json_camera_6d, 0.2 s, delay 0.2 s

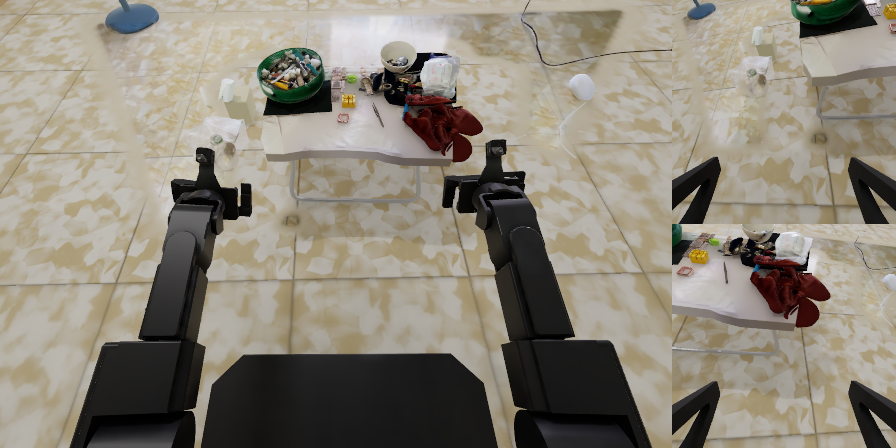R 289 -95 631, 7 -49 87, 99 -5 -11, 99. L -249 -79 646, -10 -45 89, 99 5 14, 99. Base. Camera 665, 0 -50 -87
{"right": {"position": [0.289, -0.095, 0.631], "rotation": [-0.096, -0.869, -0.485, 0.993, -0.047, -0.112], "gripper": 0.099}, "left": {"position": [-0.249, -0.079, 0.646], "rotation": [0.106, -0.894, -0.436, 0.989, 0.050, 0.138], "gripper": 0.099}, "base": [0.000, 0.000, 0.000]}

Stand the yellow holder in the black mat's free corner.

{"right": {"position": [0.289, -0.095, 0.631], "rotation": [-0.096, -0.869, -0.485, 0.993, -0.047, -0.112], "gripper": 0.099}, "left": {"position": [-0.249, -0.078, 0.646], "rotation": [0.106, -0.894, -0.434, 0.989, 0.050, 0.139], "gripper": 0.099}, "base": [0.020, 0.001, 0.000]}
